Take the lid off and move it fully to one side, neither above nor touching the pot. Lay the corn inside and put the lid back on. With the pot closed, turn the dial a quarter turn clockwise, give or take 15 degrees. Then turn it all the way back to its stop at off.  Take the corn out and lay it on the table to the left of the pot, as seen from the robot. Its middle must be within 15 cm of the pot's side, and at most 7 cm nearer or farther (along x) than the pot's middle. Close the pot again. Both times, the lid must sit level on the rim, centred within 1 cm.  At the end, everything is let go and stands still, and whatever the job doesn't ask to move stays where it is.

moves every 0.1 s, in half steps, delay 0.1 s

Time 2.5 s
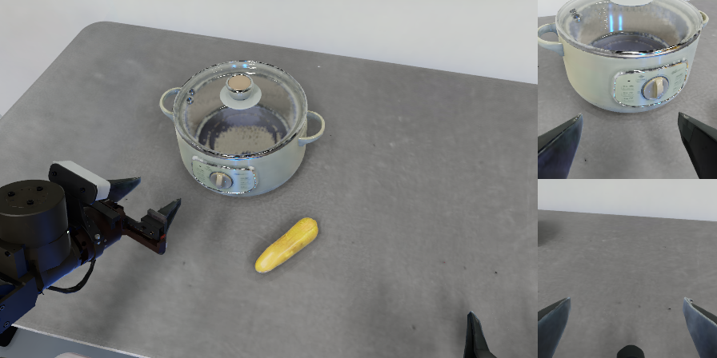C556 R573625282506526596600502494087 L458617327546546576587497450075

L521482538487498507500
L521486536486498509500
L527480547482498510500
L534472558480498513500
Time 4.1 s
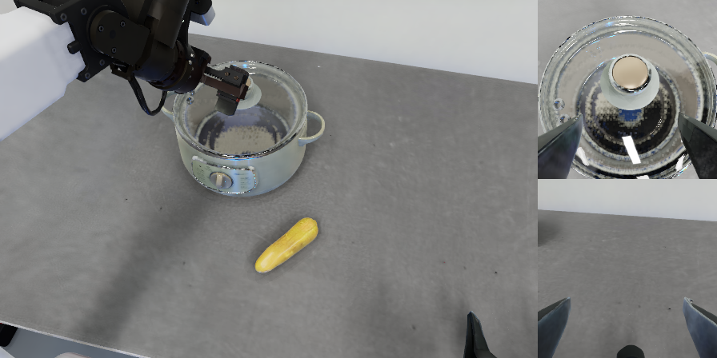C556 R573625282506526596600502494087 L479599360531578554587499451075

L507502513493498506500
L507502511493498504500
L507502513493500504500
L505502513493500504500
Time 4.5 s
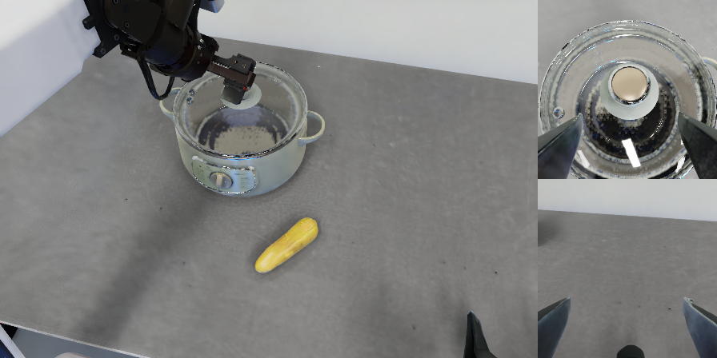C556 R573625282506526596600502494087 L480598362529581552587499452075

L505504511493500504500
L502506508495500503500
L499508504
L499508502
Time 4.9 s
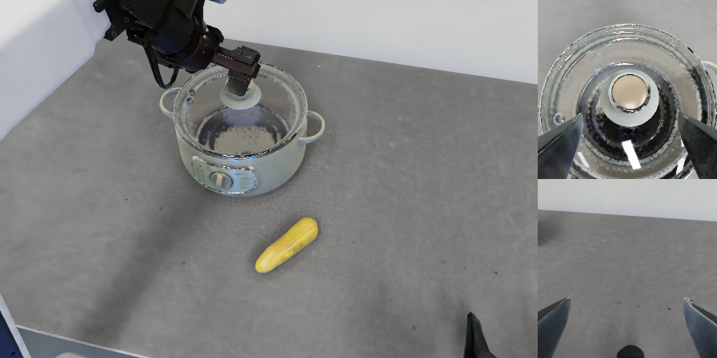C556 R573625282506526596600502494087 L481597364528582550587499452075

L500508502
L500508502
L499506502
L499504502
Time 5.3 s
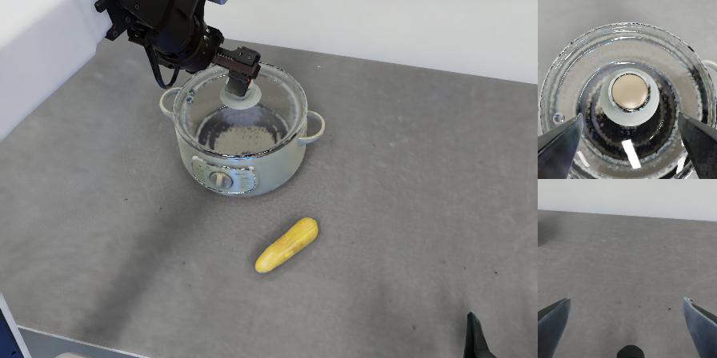C556 R573625282506526596600502494087 L481597364528582549587499452075

L499504502
L499504502
L500504502
L499506502
L498504500
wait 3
L507520511
L513536520502500500500
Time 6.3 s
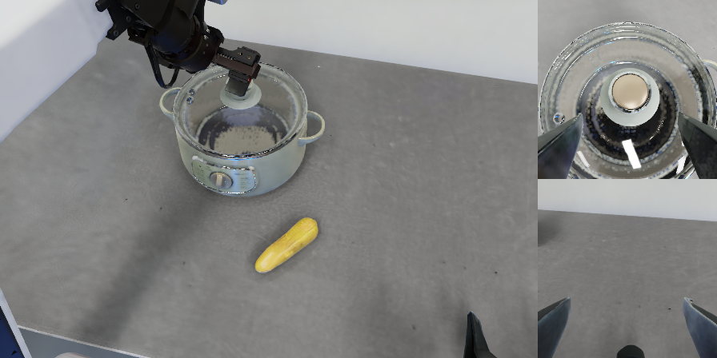C556 R573625282506526596600502494087 L481598364528583549588499452075

L517552531
L523554536
L519542530
L515532521
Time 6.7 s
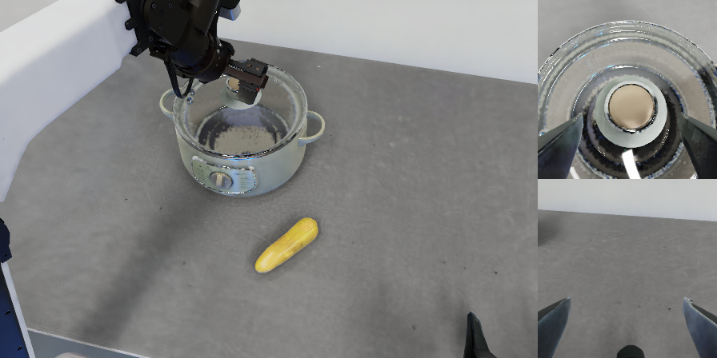C556 R573625282506526596600502494087 L484607369528583549588499452075

L512522516
L511520514
L508516508502500500460
L505508503502500500460
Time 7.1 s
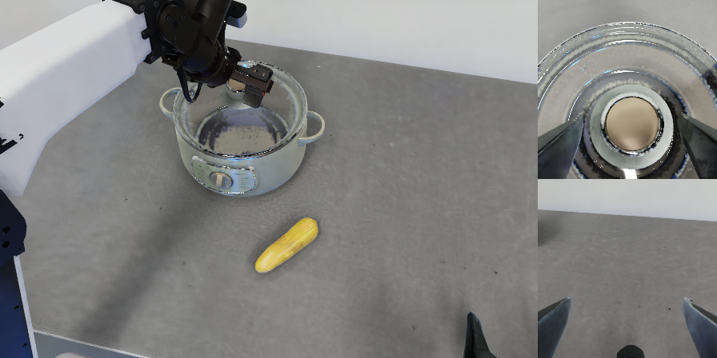C556 R573625282506526596600502494087 L486611372528582550587499452067

L502502501502500500460
L502500501502500500460
L502500501502500500460
L500498502500500500460
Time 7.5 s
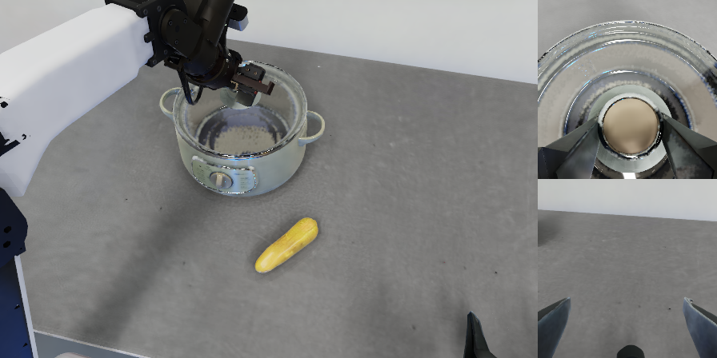C556 R573625282506526596600502494087 L486612372528582550587499451046

L502474501
L502448501
L500418500
L501394506509498496490
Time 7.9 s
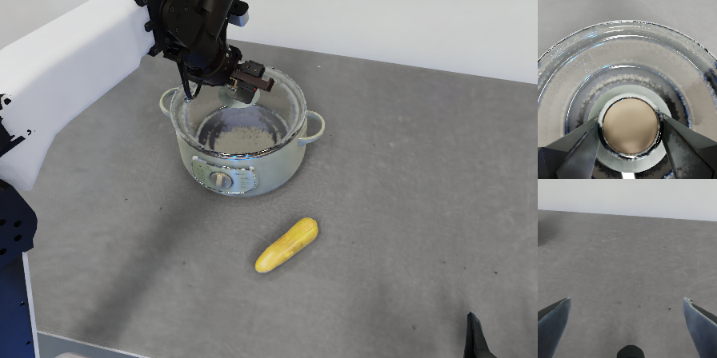C556 R573625282506526596600502494087 L485609371526585546587499451046

L480410492511494495490
L457440475509490496490
L450460473505488497490
L447460475509486496490
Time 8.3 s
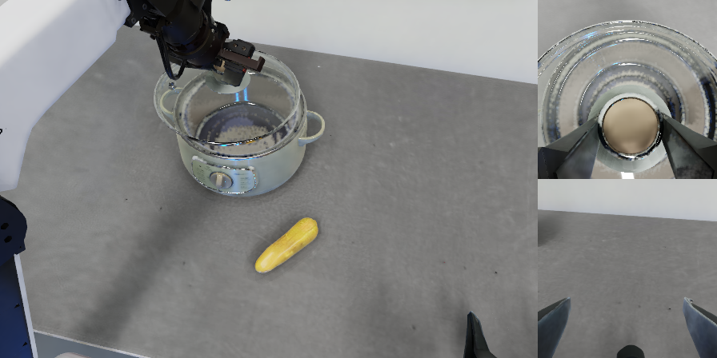C556 R573625282506526596600502494087 L480599367525585546589499454046

L449464473513486495490
L443468468513484495490
L464466488515488494490
L465466490515490492490
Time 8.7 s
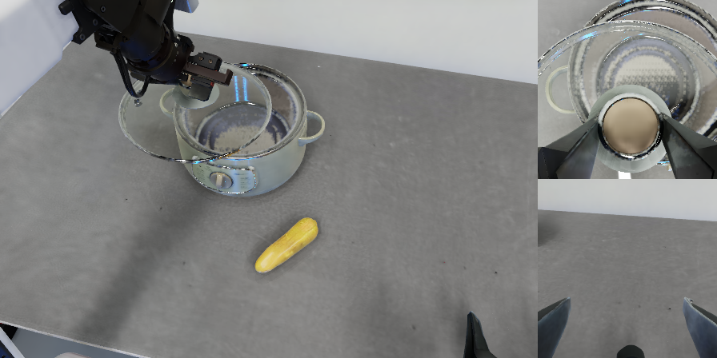C556 R573625282506526596600502494087 L469599359520586547592500462046

L457470481515488492490
L442470470513486495490
L462466488515490494490
L465468490515490494490
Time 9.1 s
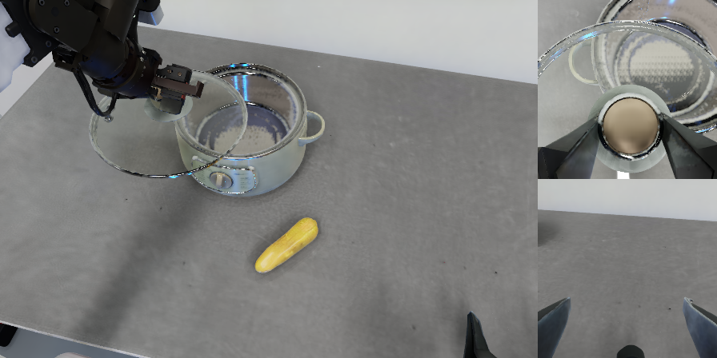C556 R573625282506526596600502494087 L460598353516586549595500468046

L456472479515488494490
L441472468513484495490
L462470486514488497490
L462472486514490497490
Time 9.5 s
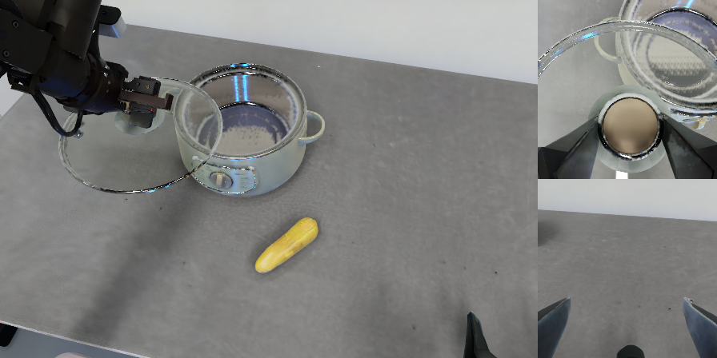C556 R573625282506526596600502494087 L450598346513585551597500475046

L454476478513488495490
L439474467512486497490
L461472484514490497490
L463480484512492497490
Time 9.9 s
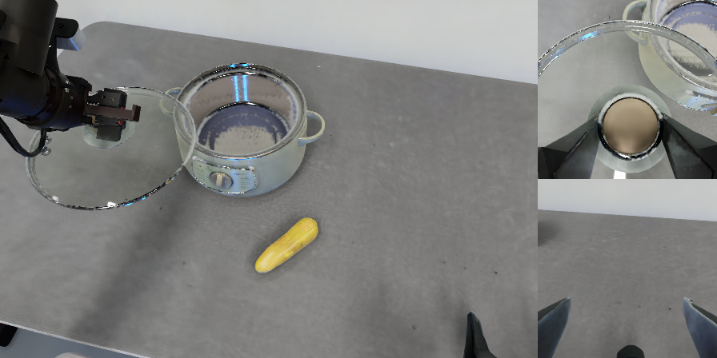C556 R573625282506526596600502494087 L441598340509585552599500483046

L456484477512490497490
L439484469512488499490
L461480484512492499490
L469498489512492499490
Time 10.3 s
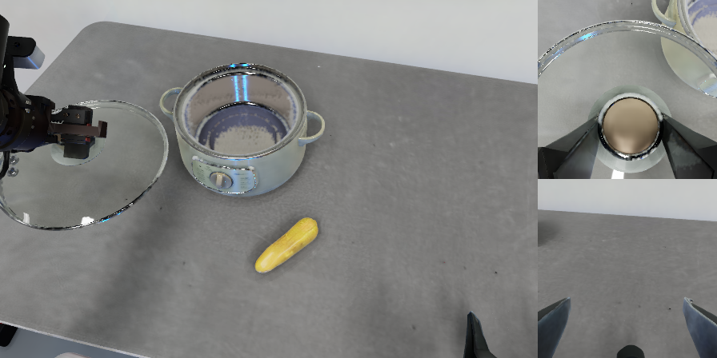C556 R573625282506526596600502494087 L431599333505585552600500491046

L468514485514492499490
L452524478514488499490
L470502497515492501490
L481508506516494500490
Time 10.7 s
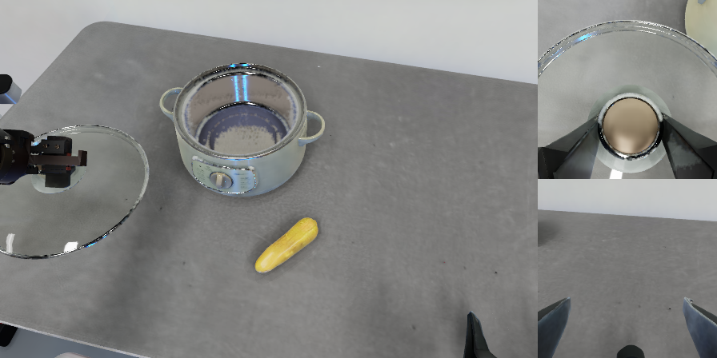C556 R573625282506526596600502494087 L424607327501586551600500498046

L485526508516494498490
L475544500514492499490
L483518506515494501490
L486510511517496502490
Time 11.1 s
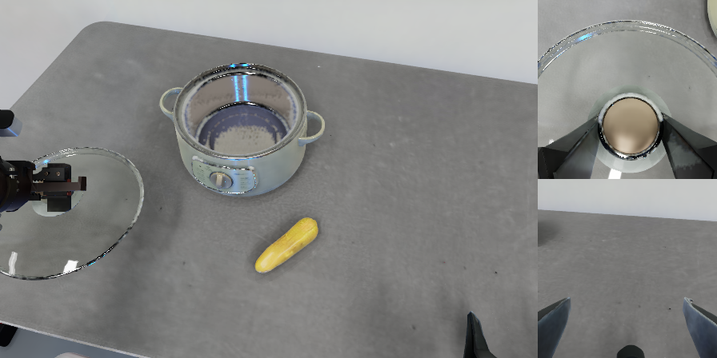C556 R573625282506526596600502494087 L420617324499586551600499503046

L487514515519496502490
L482522510515494501490
L484516512515494501490
L490502517517496502490
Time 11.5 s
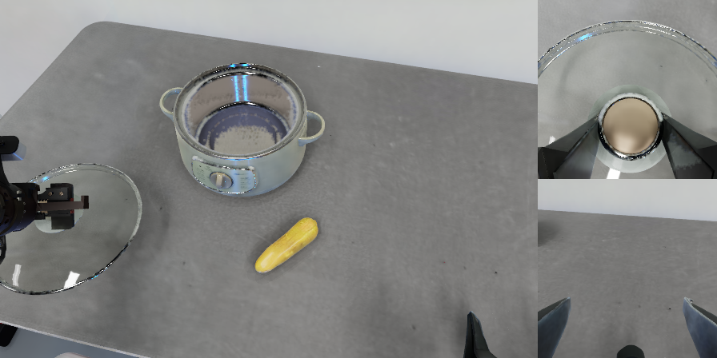C556 R573625282506526596600502494087 L417625322497586551600499507046

L492494518517498502490
L492492518516498500490
L492490518516498500490
L494490520515498501490
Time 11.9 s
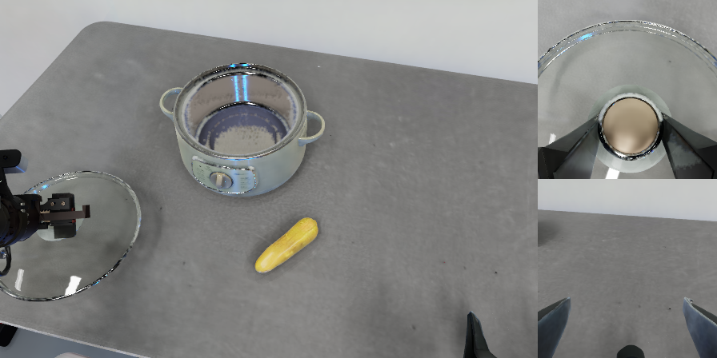C556 R573625282506526596600502494087 L416630321496585552600499509046

L494488520515498501490
L494488520515498501490
L494490518515498503490
L496484519515500503490
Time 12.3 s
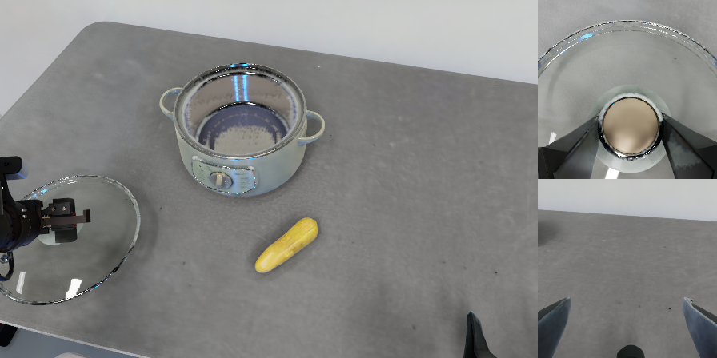C556 R573625282506526596600502494087 L415632320495585552600499510046

L497478521515500501490
L497474523515500501490
L497474521515500501490
L499474521515500501490
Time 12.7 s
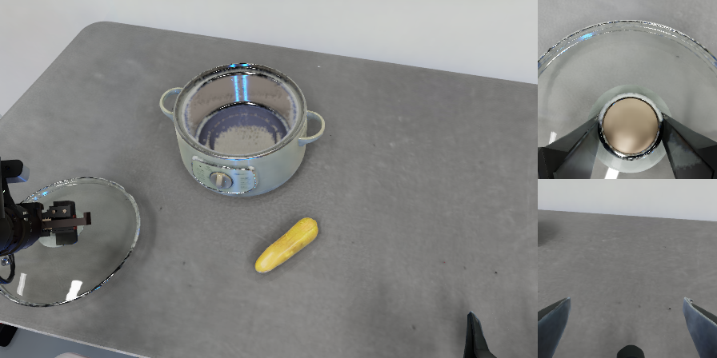C556 R573625282506526596600502494087 L415633320495585552599499510046

L499474523515500503490
L499474523515500503490
L499476521515502501490
L499476521513500501490
L499476521513500501490
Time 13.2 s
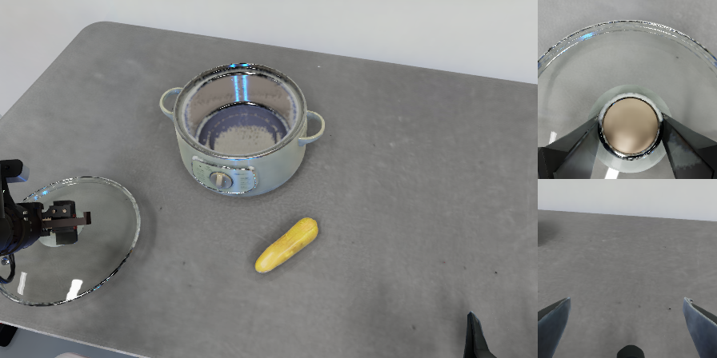C556 R573625282506526596600502494087 L415633320495585552599499510046

L499476521513500501490
L499476521513500501490
L499474521513500503490
L499474521515500503490
L499474521515500501490
L499474521515500501490
L499476521513500501490
L499476521513500501490
L499476521513500501490
L497492523517500502490
L498510527521500503490
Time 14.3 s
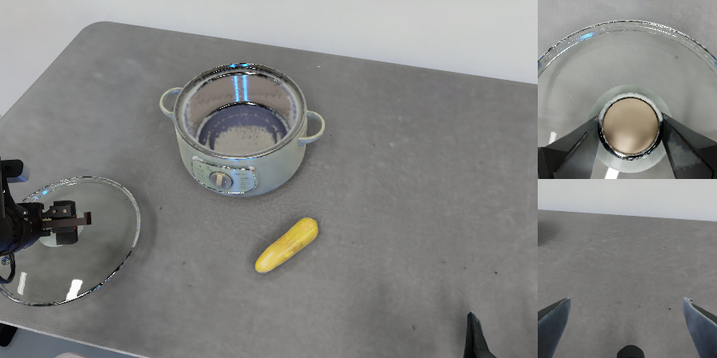C556 R573625282506526596600502494087 L415634320495585553599499510046

L499518529523500503490
L499514533523500503490
L498502535523500503490
L498496533519500502490
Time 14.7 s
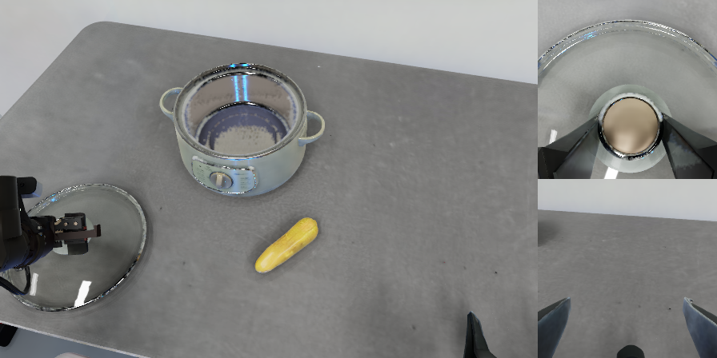C556 R573625282506526596600502494087 L415642321495583556600500510046

L499492529517500502490
L498492525517500502490
L497488523515500503529
L498488517511500502529
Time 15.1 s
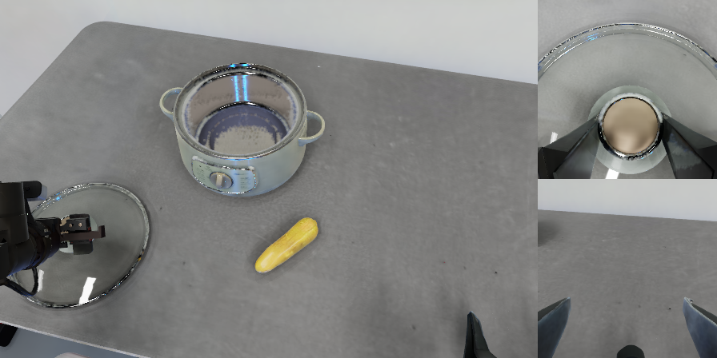C556 R573625282506526596600502494087 L415644323495580559600499510047

L498490511506500501524
L499494504502500500506
L499496504
L501494504
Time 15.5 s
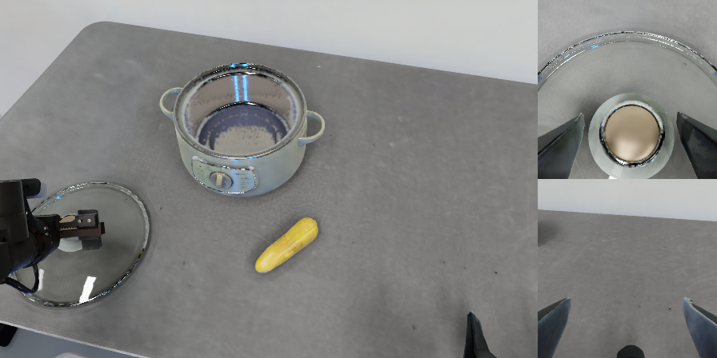C556 R573625282506526596600502494087 L415643324494579561600499510073

L501494504
L501468504
L501442504
L523422495500508502500
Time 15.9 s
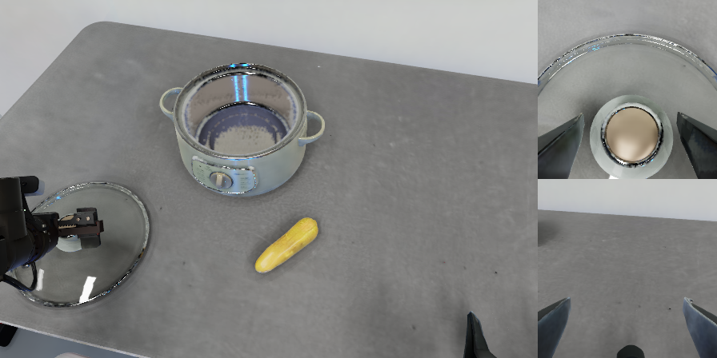C556 R573625282506526596600502494087 L415640325494578562600499510073

L545422481493516504500
L561448471489522505500
L566478466487522505500
L561492469486520503500
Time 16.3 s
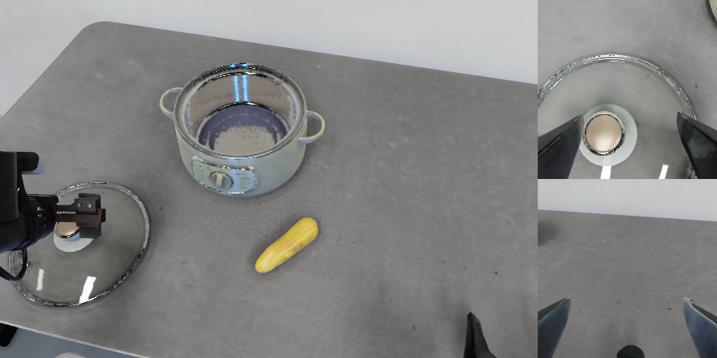C556 R573625282506526596600502494087 L424628322500580560600502497073

L561488480489520505500
L568490482491522504500
L568492482491520504500
L567496487491520504500
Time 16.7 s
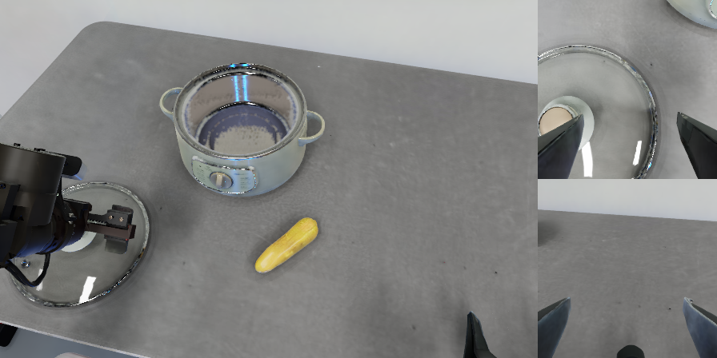C556 R573625282506526596600502494087 L437626318507585552598504481073

L570500492491520504500
L572502493491520504500
L573502495493518504500
L573502497493518504500
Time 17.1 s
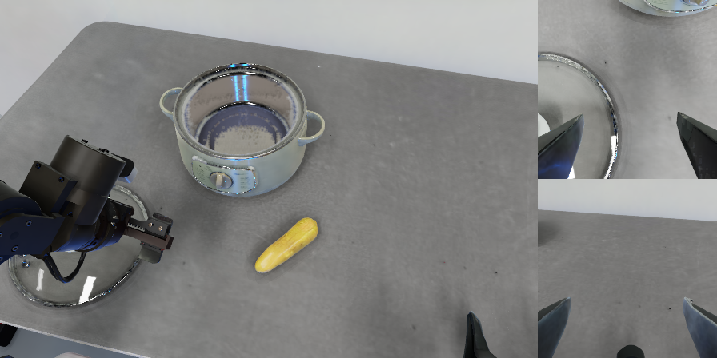C556 R573625282506526596600502494087 L451627316512589544594505466073

L573504497492520502500
L573504497492520502487
L577504496490520502487
L577504496490520502492
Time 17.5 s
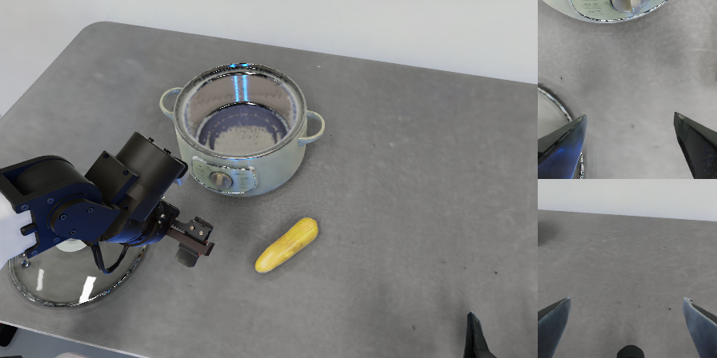C556 R573625282506526596600502494087 L466629315515592537588505453065

L577506494490522502500
L576506493491522504500
L576506493491522504500
L572504493491522504500
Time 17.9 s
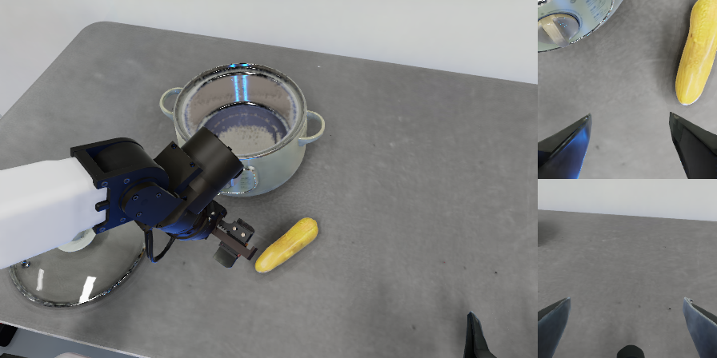C556 R573625282506526596600502494087 L481630315517594529580503441061

L562504494490520502500
L552504494492518502500
L542504494493514504500
L532504495495510503500
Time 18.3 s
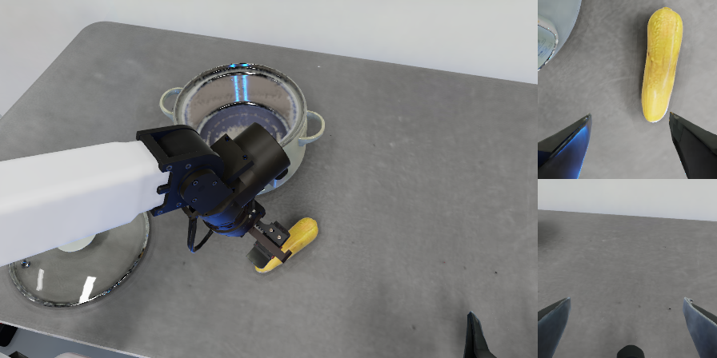C556 R573625282506526596600502494087 L492631314519596522573501432061

L523502495496508501500
L521500495496508501500
L519500495496508501500
L518502496496506501500
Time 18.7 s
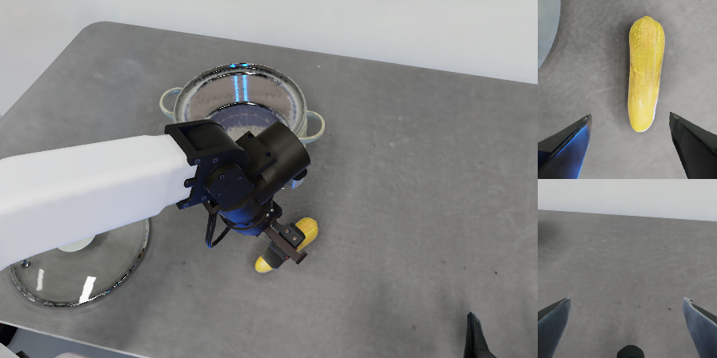C556 R573625282506526596600502494087 L497632314519596519569500428061

L515502494499506502500
L518500496499506502500
L516500496498506500500
L508502498
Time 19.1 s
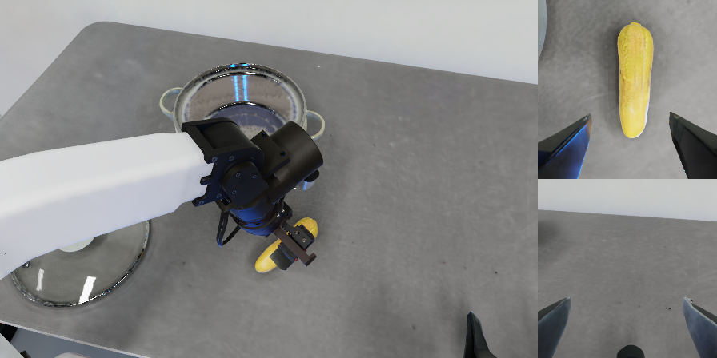C556 R573625282506526596600502494087 L500632314519597517567500426061

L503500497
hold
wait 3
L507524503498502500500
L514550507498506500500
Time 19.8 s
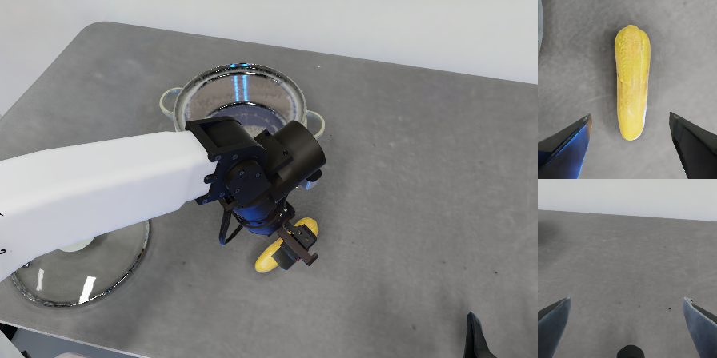C556 R573625282506526596600502494087 L501633314519597516566500425061

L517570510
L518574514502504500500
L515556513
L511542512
